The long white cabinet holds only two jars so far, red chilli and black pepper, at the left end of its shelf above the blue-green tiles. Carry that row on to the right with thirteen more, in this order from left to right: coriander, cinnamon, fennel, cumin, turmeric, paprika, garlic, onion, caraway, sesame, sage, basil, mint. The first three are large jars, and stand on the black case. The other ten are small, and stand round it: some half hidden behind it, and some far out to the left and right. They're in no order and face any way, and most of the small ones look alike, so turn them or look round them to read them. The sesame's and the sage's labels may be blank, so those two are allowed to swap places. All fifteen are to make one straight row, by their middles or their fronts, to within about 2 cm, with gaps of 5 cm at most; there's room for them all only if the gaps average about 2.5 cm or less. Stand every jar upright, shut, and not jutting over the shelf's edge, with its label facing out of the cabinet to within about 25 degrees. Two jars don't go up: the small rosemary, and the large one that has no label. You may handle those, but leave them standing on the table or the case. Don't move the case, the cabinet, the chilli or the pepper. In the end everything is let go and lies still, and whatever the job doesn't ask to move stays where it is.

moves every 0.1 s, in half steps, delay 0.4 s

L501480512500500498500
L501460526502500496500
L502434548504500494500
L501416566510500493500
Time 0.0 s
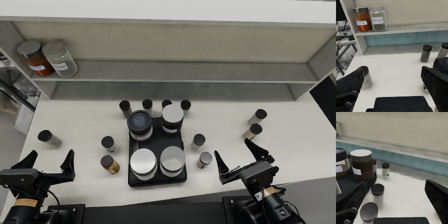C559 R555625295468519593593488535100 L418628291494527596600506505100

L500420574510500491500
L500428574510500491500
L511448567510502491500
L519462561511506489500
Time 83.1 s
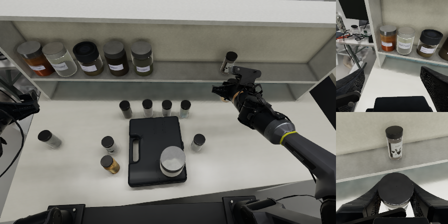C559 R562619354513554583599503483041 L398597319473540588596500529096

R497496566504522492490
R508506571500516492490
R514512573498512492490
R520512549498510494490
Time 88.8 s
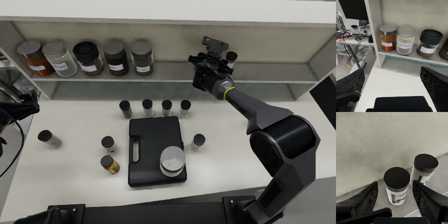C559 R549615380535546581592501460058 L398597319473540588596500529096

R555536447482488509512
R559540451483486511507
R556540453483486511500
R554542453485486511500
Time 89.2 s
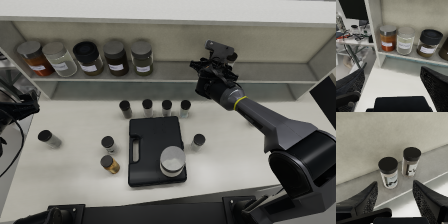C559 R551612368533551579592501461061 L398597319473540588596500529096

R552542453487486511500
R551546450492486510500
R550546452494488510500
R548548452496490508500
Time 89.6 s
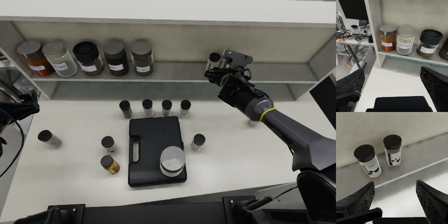C559 R562616359526560576594502466069 L398597319473540588596500529096

R548546454496490508500
R548548456500492506500
R548548456502494506500
R548548458
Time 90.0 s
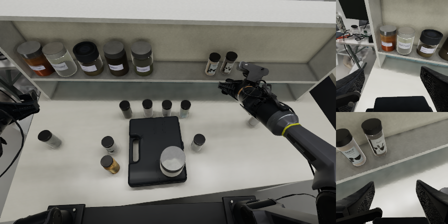C559 R572622351519565574595505470069 L398597319473540588596500529096

R550548458504498500500
R548548460506502498500
R548550460508504496500
R542552462510504497500
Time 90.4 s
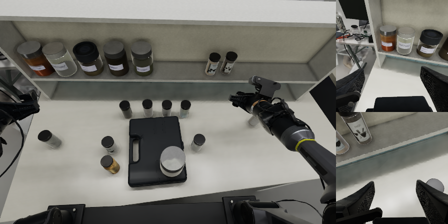C559 R582630343516567573596507473069 L398597319473540588596500529096

R527536475508504494500
R527536477508508494500
R523528485506508496500
R527536483504510494500
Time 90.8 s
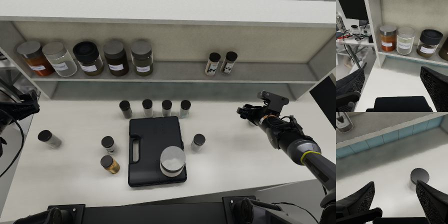C559 R589637336517566573596507472069 L398597319473540588596500529096

R529538485502510494500
R531538484502512492500
R525530487502510494500
R520524497502506494500
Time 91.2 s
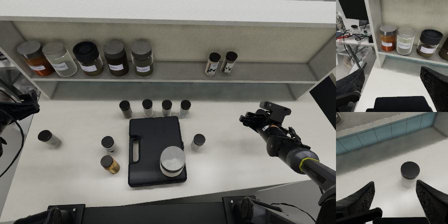C559 R594643331521562576595505469069 L398597319473540588596500529096

R520520505502506496500
R518520509
R516518509
R516516509502504498500
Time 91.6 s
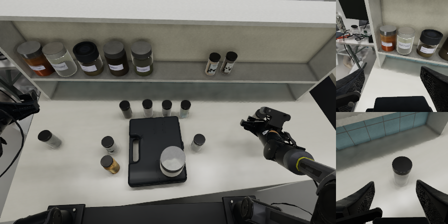C559 R598647330526561575594502465069 L398597319473540588596501529096

R515512511
R515510515502504498500
R513508511
R512504509
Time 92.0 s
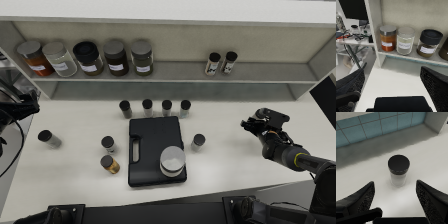C559 R600650330528561574593501464069 L398597319473540588596501529096

R508502504
R508502504
R506502502
R506500502
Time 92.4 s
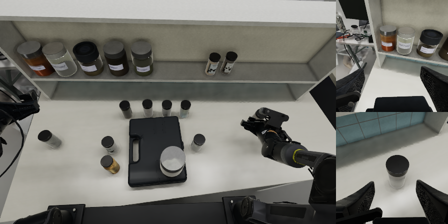C559 R601652332529561574593500464069 L398597319473540588596501529096

R506500502
hold
hold
hold
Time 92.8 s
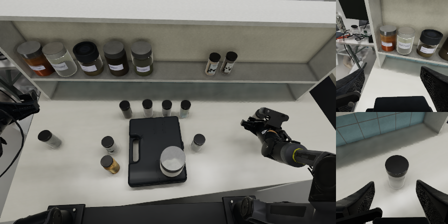C559 R601652332529561574593500463069 L398597319473540588596501529096

hold
R509508518
R518516539
R522520549
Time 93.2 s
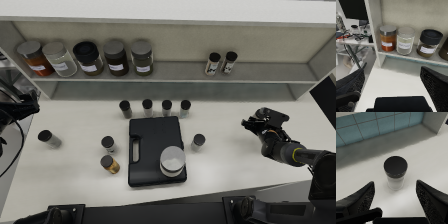C559 R602652332530560574593500462069 L398597319473540588596501529096

R520520547502500498500
R514518537
R511514529
R507510520
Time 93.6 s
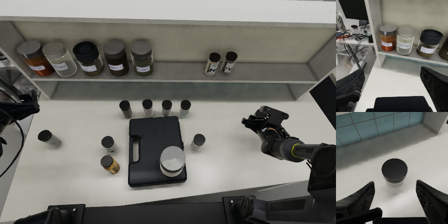C559 R604654336531560574592500462069 L398597319473540588596501529096

R505508516
R501506512
R502504508
R500502506500500500460
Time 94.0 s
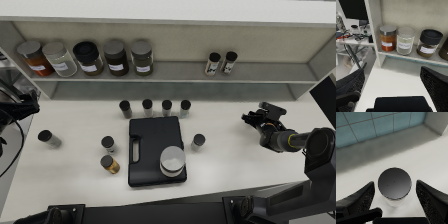C559 R606657341531560574592500461069 L398597319473540588596501529096

R498500504500500500460
R498498502500500500460
R498500500500498500460
R498500500500498500460
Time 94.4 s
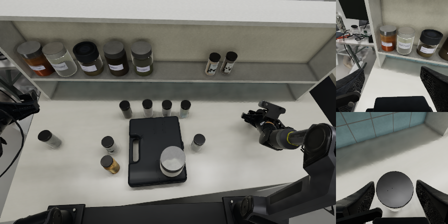C559 R607658343531559574592500461069 L398597319473540588596501529096

R496500500500498500460
R498484500
R498470502
R498446502
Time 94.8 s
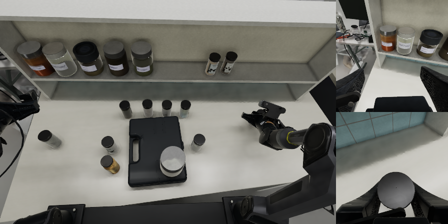C559 R608658344531559574592500461042 L398597319473540588596501529096

R500424502
R500440502
R500464502
R500486500
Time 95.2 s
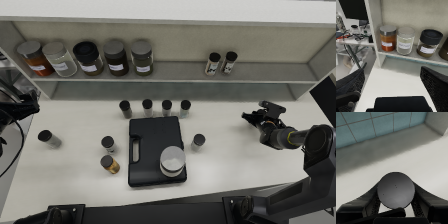C559 R607657343531560574592500462042 L398597319473540588596501529096

R500490500
R502488500
R502488502
R502490502
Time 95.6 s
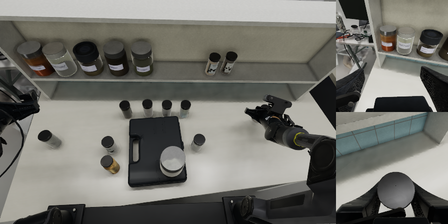C559 R607650344530560574593499462042 L398597319473540588596501529096

R500494502
hold
hold
hold
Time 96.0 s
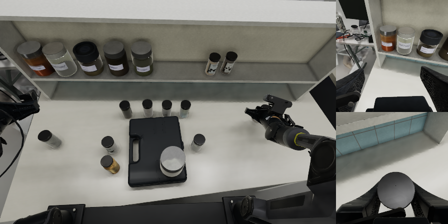C559 R607649344530560574593500462042 L398597319473540588596501529096

hold
R495476514498496498490
R490454530494494496490
R488428543492486496490
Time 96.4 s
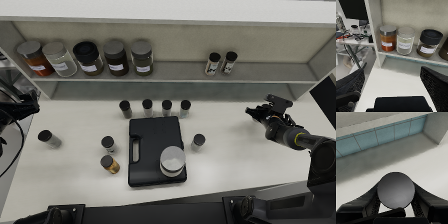C559 R607648344531560574593500462042 L398597319473540588596501529096

R481414549492482496490
R482412547492476498490
R482414545492472500490
R482418547496466502490
R481418549500462506490
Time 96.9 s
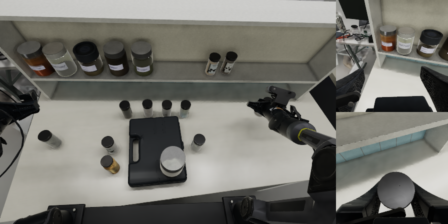C559 R607640349529561574594497465042 L398597319473540588596501529096

R490428546504464506490
R494444542504466506490
R496474548502474504490
R495492558500482504490
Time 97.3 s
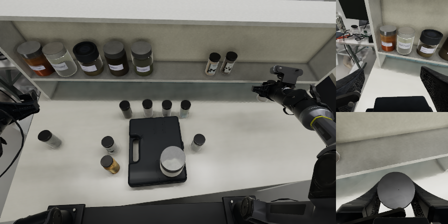C559 R604624358517562577598496481042 L398597319473540588596501529096

R497508568500490504490
R496518574498496504490
R493520552
R492520548
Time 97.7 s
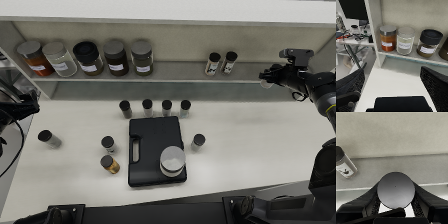C559 R604614365504559581600498497042 L398597319473540588596501529096

R494518546
R496518548500500504490
R496518534
R497520528
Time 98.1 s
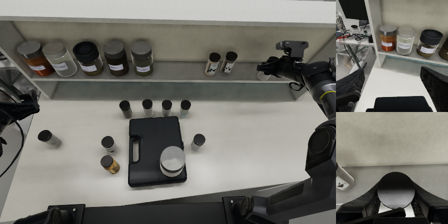C559 R605615376501558581600498500042 L398597319473540588596501529096

R497518524
R495516524
R497516522
R499516522
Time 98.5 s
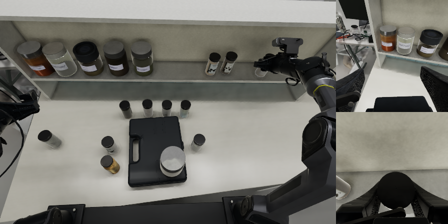C559 R604617382500559581600499501042 L398597319473540588596501529096

R499514522
R499514522
R499512516
R501510510
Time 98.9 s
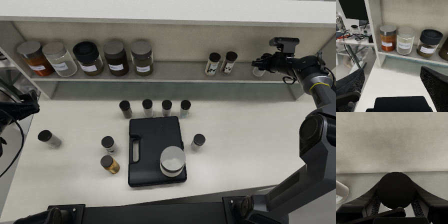C559 R604619385499559581600500502042 L398597319473540588596501529096

R502506506
R502504506
R502504506
R502504506
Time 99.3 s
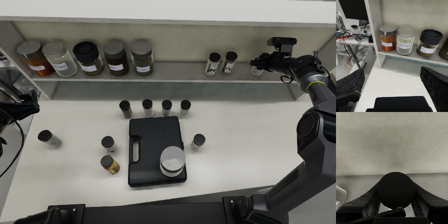C559 R604620388499559581600500501042 L398597319473540588596501529096

R500504504
R500504502
hold
hold
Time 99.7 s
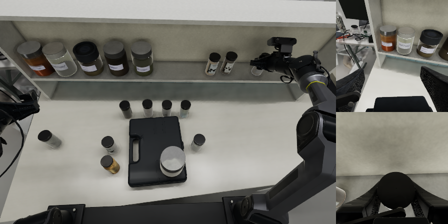C559 R604620388499559581600500501042 L398597319473540588596501529096

hold
R500500500500498500519
R500500500500498500519
R500500500500498500517
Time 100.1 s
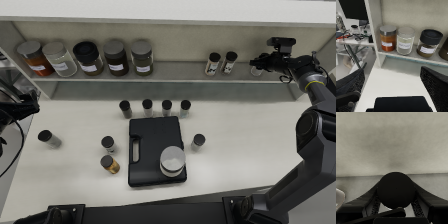C559 R604621388499559581600500500042 L398597319473540588596501529096

R498504498
R500506498
R500506498
R500506498
R499496478
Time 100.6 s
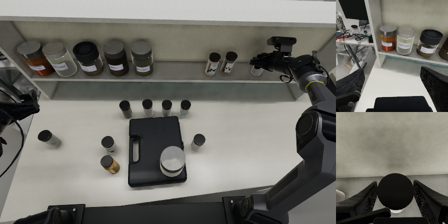C559 R604620389499558581600500501059 L398597319473540588596501529096

R498486458498502500500
R497474436
R500464424498500500500
R496466422
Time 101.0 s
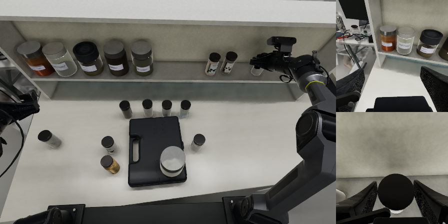C559 R604620389499558582600500501060 L398597319473540588596501529096

R488472423498498498500
R465492434496500494500
R449506445495502490500
R438520461499502484500
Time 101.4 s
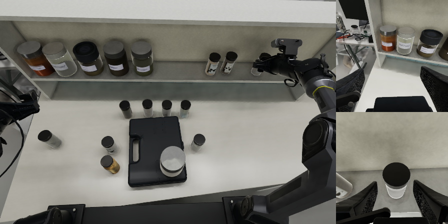C559 R604616380500558581600499500060 L398597319473540588596501529096

R429528474501502480500
R429532484507500480500
R428534488509498482500
R430536488513494485500
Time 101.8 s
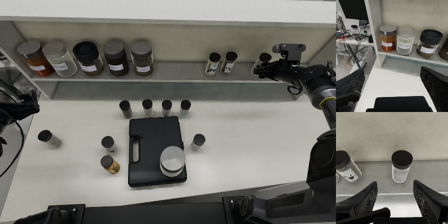C559 R600613370501559581600497500060 L398597319473540588596501529096

R430538488515490487500
R433538487515482489500
R435538487514478493500
R435536487514470497500
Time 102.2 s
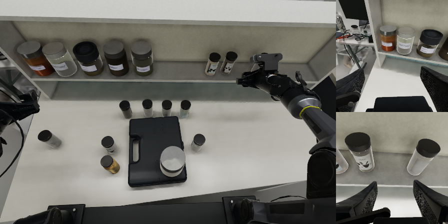C559 R588620366507559581599486501060 L398597319473540588596501529096

R432538489514464501500
R429544486512458505500
R429548482508456506500
R431546478505452510500
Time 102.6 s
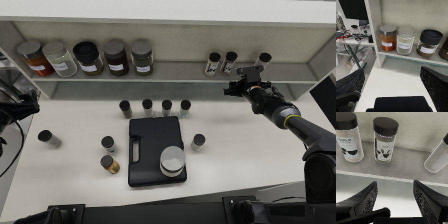C559 R576628364504553585597479509060 L398597319473540588596501529096

R437546475501450512500
R439544471499448514500
R440542467497448514500
R442538465495448514500
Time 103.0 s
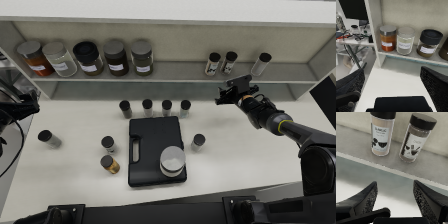C559 R566634362484547587593478529060 L398597319473540588596501529096

R446536465493448514500
R452530468495448514500
R454524468495450516500
R456522466495450516500
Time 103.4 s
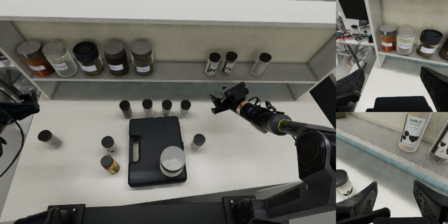C559 R557641358458545579583483553060 L398597319473540588596501529096

R456522464493450516500
R454524466493452514500
R456524468493456514500
R463518474493468512500
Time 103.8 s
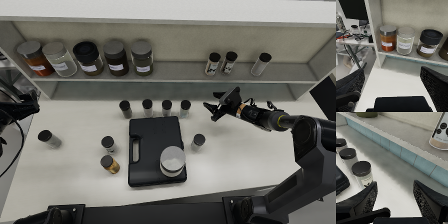C559 R551645354438543566569489572060 L398597319473540588596501529096

R467514482494476508500
R471512486496484506500
R470510490496486506500
R472510491496488506500
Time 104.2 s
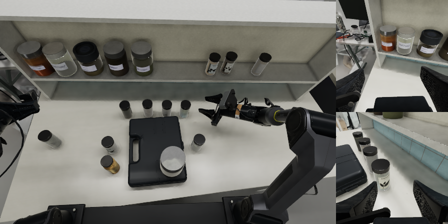C559 R544649350419538545547495588060 L398597319473540588596501529096

R474508491498490506500
R474508491498490504500
R474508491498490504500
R478506493498492504500
